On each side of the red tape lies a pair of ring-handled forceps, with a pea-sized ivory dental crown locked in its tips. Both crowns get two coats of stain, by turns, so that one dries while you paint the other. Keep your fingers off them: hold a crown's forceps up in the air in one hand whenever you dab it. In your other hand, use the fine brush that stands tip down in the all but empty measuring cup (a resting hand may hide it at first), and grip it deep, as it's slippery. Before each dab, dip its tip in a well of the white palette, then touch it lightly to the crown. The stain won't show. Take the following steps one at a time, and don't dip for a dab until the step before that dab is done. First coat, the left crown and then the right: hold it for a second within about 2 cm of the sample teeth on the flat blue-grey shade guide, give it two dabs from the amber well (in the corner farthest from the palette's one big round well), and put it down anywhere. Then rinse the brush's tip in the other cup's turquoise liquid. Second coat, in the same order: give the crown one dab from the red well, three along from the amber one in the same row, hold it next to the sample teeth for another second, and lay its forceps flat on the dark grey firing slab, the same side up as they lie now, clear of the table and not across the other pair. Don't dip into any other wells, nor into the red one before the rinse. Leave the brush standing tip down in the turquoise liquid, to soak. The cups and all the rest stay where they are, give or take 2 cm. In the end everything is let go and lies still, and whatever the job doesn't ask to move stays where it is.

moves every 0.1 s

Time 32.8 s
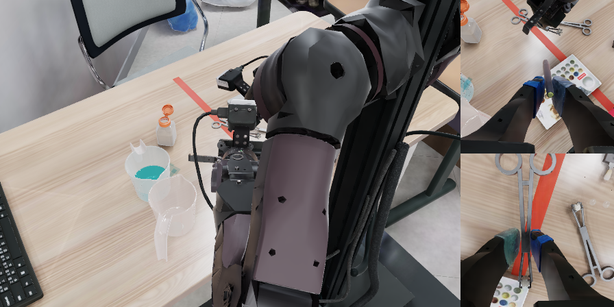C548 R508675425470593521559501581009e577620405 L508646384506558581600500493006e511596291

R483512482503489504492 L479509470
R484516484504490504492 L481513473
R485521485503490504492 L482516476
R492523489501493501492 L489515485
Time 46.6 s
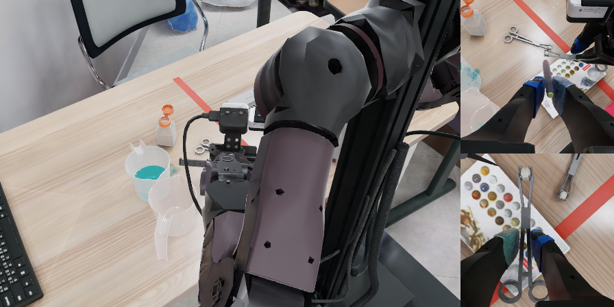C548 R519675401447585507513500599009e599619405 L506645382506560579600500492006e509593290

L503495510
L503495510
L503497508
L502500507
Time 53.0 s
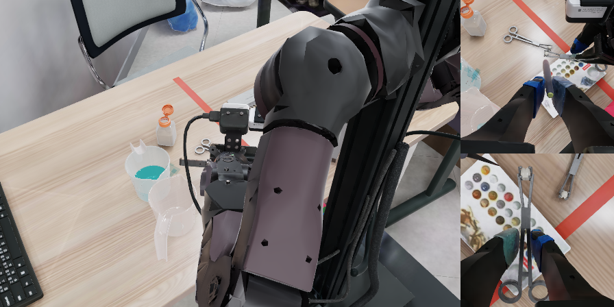C548 R519675401448585506512500599009e599619405 L506645382506560579600501492006e508593290

L504495511
L504495511
L502498508
L501500506
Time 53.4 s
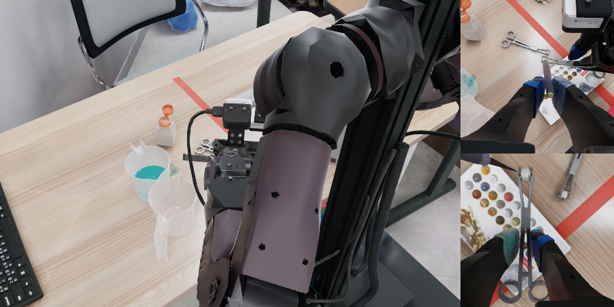C548 R519675401448585506512500599009e599619405 L507645384507560580600500492006e508595292

L500500503
L500498503
L500497503
L500496502
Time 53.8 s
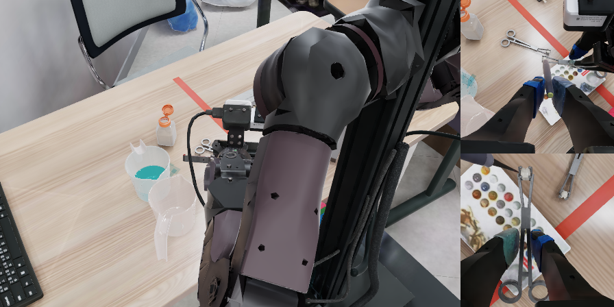C548 R519675401448585506512500599009e599619405 L507646384506560580600500492006e508596292

L500497502
L500497502
L501497502
L501498501
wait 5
L500503500
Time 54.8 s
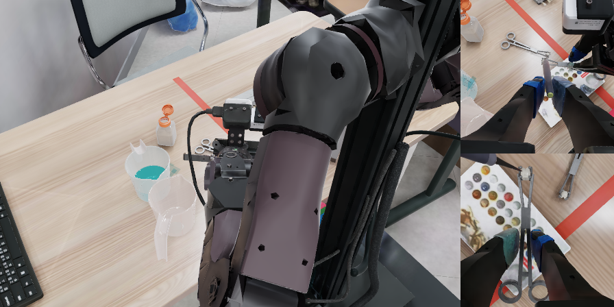C548 R519675401448585506512500599009e599619405 L507645385507559581600500492006e508596292

L500506500
L499506499
L499506499
L499507499
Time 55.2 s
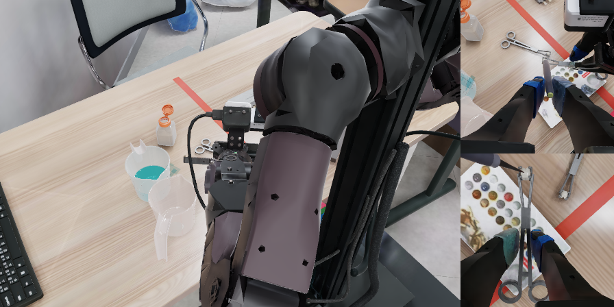C548 R519675401448585506513500599009e599619405 L507647385506558581600500492006e509597292

L500506499
L499504499
L499503498
L499503498
L500503498
L500503498
L499503498
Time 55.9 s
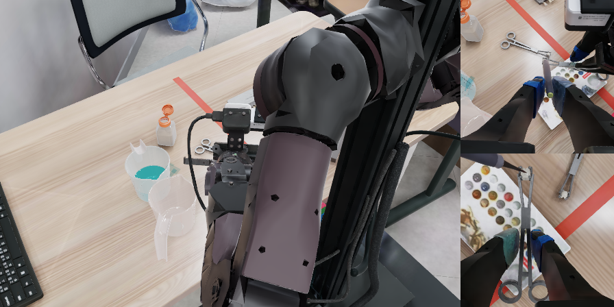C548 R519675401448585506513500599009e599619405 L507647385506558581600500492006e509597292

L499502499
L499502499
L500502499
L500502499
L500502499
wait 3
L500498499
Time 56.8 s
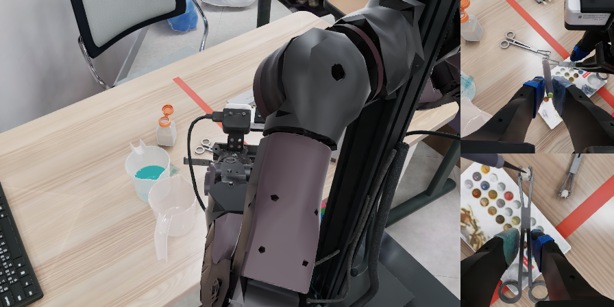C548 R519675401448585506512501599009e599619405 L507647385507558581600500492006e509597293

L500495499
L494489501499499500495
L488485503500498500495
R502501508 L478483507501497500495
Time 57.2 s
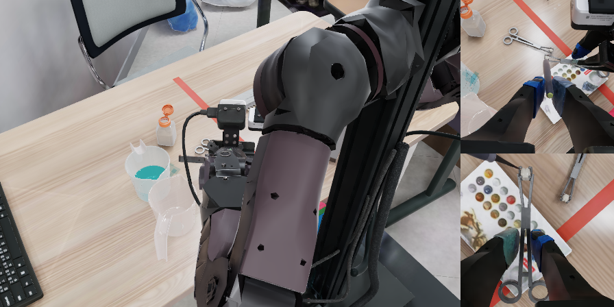C548 R518675400446584506512501599009e599619405 L504646384506562578600499494006e507596292

R505504517500502498491 L469484509500495500495
R506505530501504498491 L469483510501496501495
R506505538501504498491 L472484509501496501495
R506505536501504498491 L479486507501497501495
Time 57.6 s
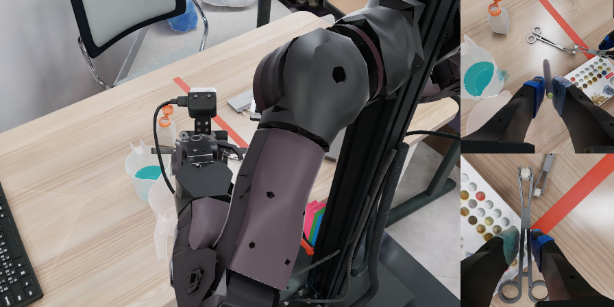C548 R521676410449585508516501599009e600618408 L492642386500565576600499501006e502596294

R506505536501504499491 L480484506501496501495
R506505537500504499491 L480482504500495500495
R507505537501504498491 L481481504501495500495
R506504538501504499491 L481481503501495500495
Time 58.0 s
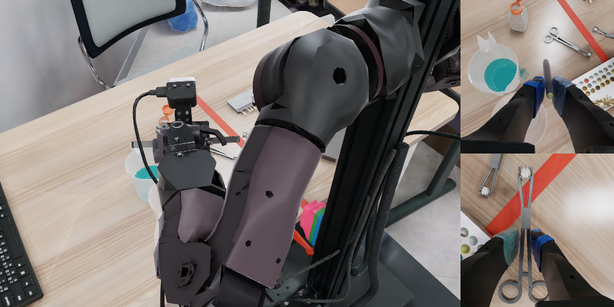C548 R522678423450586510520500598009e600616411 L484638385495568573600498508006e500595295

R507505537500504499491 L481481501500495500495
R507505536501504498491 L482482502500495501495
R505509529501503499491 L480486499499494501495
R504514523500503500491 L476488495499493501495
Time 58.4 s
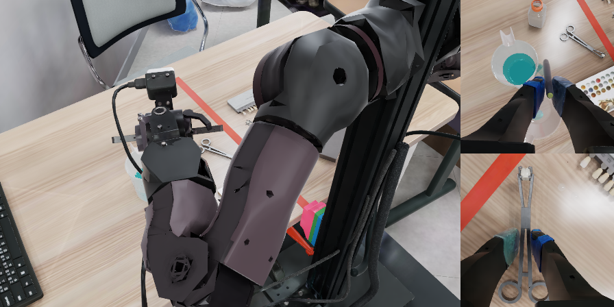C548 R525682435451586512523499597009e598615414 L476634383489572569599499517006e498593296

R504516514 L472491493499493501495
R501515505 L474495493498493500495
R499510501 L481505497499495500495
R500506500 L487512502501497500495
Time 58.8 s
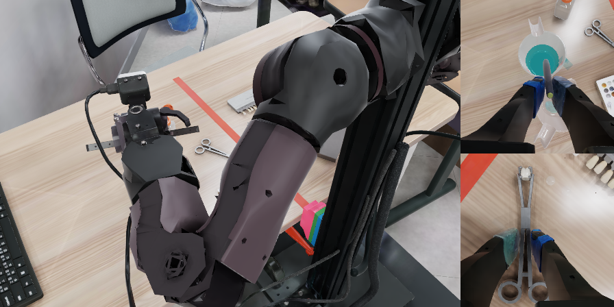C548 R525686437451586513526500597009e596615413 L467636379483575563597500526006e496592296

R500502501500499499518 L494518506
R499501500500499499518 L497520508
R500496500500500500513 L500516508
R501491500 L500509507
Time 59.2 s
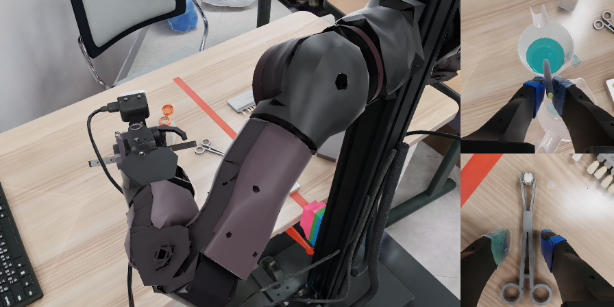C548 R524685437451586512524500597026e595615414 L466645380483576563596500526006e494594298

R496482496500501499500 L499507509503500501495
R493478494499503498500 L499509509503500501495
R481480485499505500500 L499512510503500500495
R475487480499507499500e483510489 L499515510504500500495
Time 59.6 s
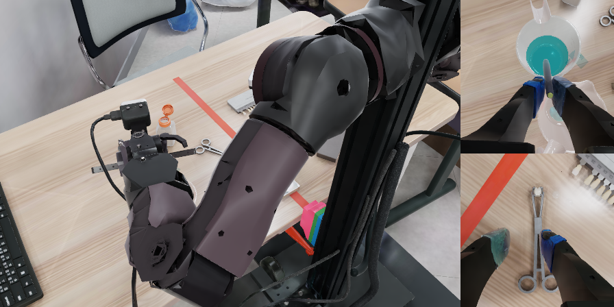C548 R521678434454588516530499595026e595616413 L465652382482576562596501527006e493596301

R473491477498505499500 L499513510504500500495
R473494477498506499500 L499506508503500500495
R475496478499507498500 L497500508504500500495
R473496477499506498500 L497498507504501500495
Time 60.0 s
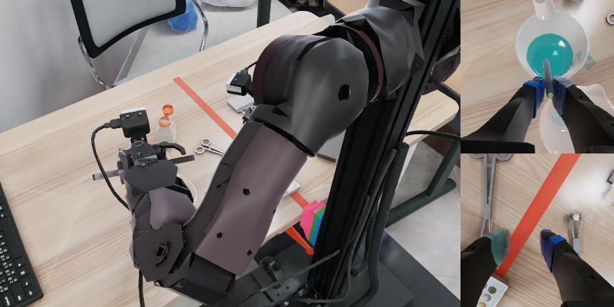C548 R510675425457588518540500592026e586619409 L464656382482576562596500527006e493599302

R480498483499504498500 L498497506503501500495
R485501488499503498500 L502495508504500501495
R488504490499504498500 L505494508504500501495
R488504489499503498500 L508494508504501500495
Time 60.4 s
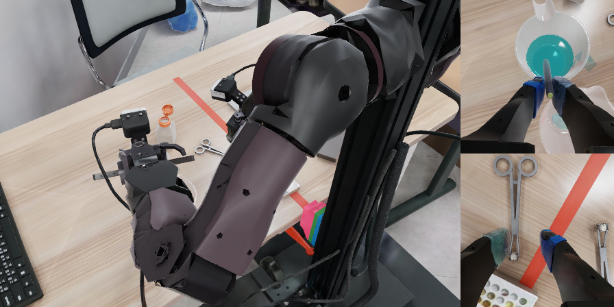C548 R503675420459589519545501589026e578620406 L464656383482576563596501527006e494600303

R490503490500502499500 L506494508503501500495
R494502495 L506495506503500500495
R497505497500501499500 L503495506503500500495
R497507498 L500495505504501500495
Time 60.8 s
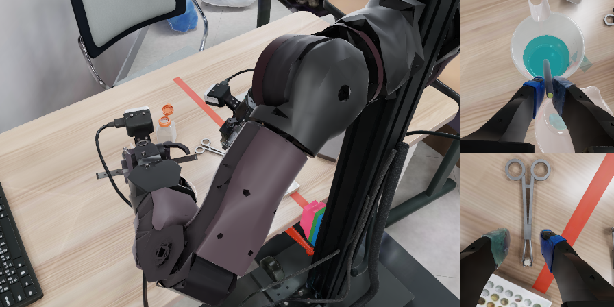C548 R500677418460590520547501589026e575620404 L465656383482576563596501527006e494600303

R498506498 L499495505503501500495
R500503499 L497495504503500500495
L495494504503500500495
Re498497506 L498494505503500500495
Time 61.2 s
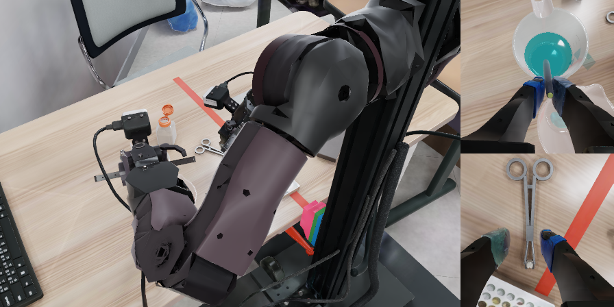C548 R500677417460590520547501588026e574620404 L464657383483576562596500527006e494600303

Re498497507 L502493507504500501495
R501501502 L503493507504500501495
R501501502 L502493507503501500495
L502494506503501500495
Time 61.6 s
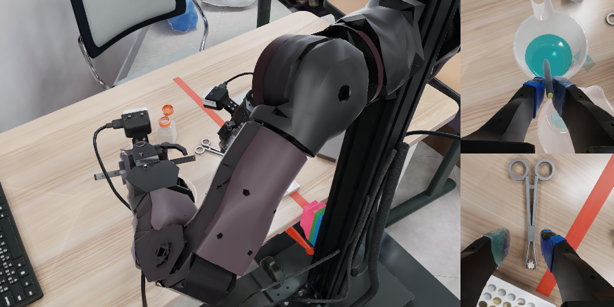C548 R500677417461590520546500589026e574620405 L464657383482576562596501527006e494600303

L501495505503500500495
L501495506504500500495
L501494506504501500495
L501496504
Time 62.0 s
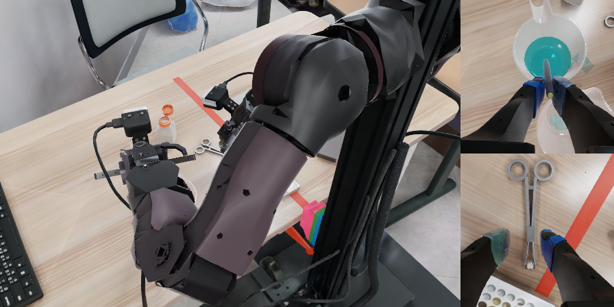C548 R500677417461590520546500589026e574620405 L464656384482575564596500527006e494600303

L501497503
L500498502
L500498501
hold
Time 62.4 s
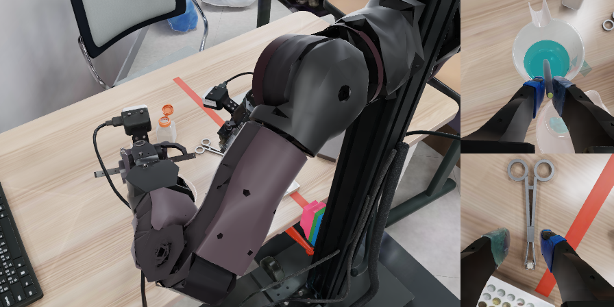C548 R500677417461590520546500589026e574619405 L464655384482574565596500527006e494600303

hold
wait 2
R501506501 L501493499
R501512502 L502485498
R501519500 L501474496
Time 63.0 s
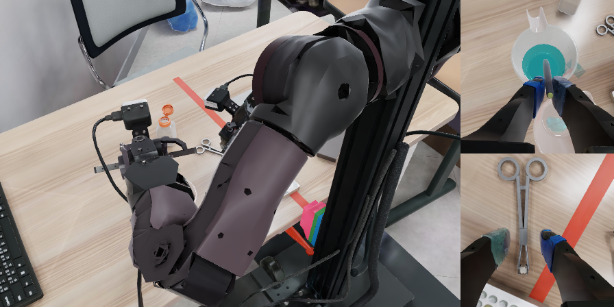C548 R500681419461589522547499588026e573619405 L465651384483573566596499526006e493598301

R500521498 L502468495
R500514497 L501478497
R501509497 L502478497
R499506496 L503472494
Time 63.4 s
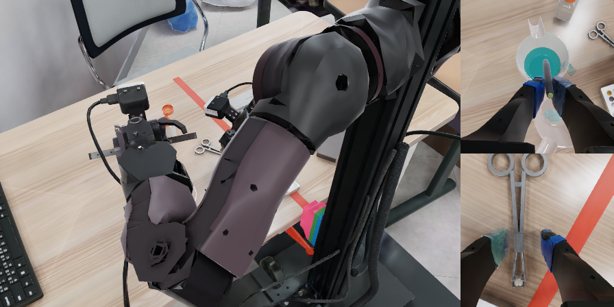C548 R500686420461590522547498588026e572619404 L466640383483574565596499526006e493593298

R499504496 L501477498
R500502496498500499482e498497505 L509485498501502501495
R500500496498500500482e498497506 L517486497501505500495
R498494500501499500483 L527490500504508501495
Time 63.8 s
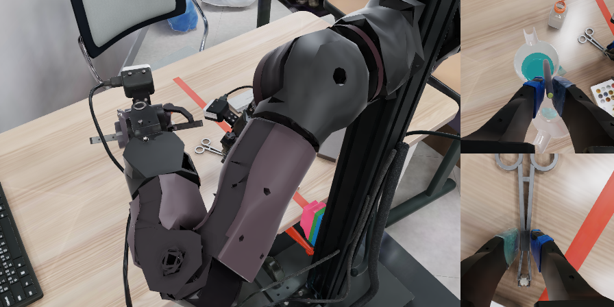C548 R500686418462590520547501588009e571619405 L470632382485572568598500522006e496591296

R500490502501500500492 L534499501506511501495
R499483500500500500492 L537509499506512500495
R501479501499501500492 L535515497506511500495
R500482502 L527515496504507499495
